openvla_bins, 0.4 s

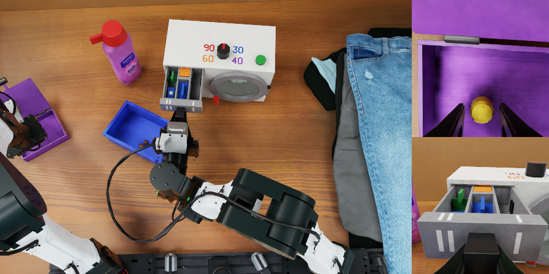R -60 -50 815, 9 -94 33, 100 8 -4, 20. L -458 6 917, -17 9 98, 81 -56 19, 28. Camera 894, 0 -33 -95

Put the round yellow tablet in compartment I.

128 128 128 128 128 128 0 128 128 128 127 128 128 40
